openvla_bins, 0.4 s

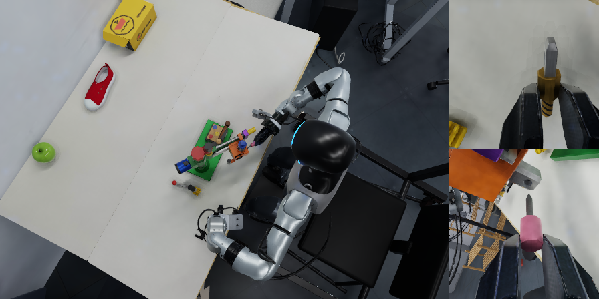R 115 -24 1110, -67 74 2, -23 -24 94, 12. L -27 249 1089, -1 10 99, -1 99 -10, 12. Camera 1159, 0 -24 -97

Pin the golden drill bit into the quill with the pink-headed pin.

128 128 128 128 128 128 0 144 120 129 164 144 83 0
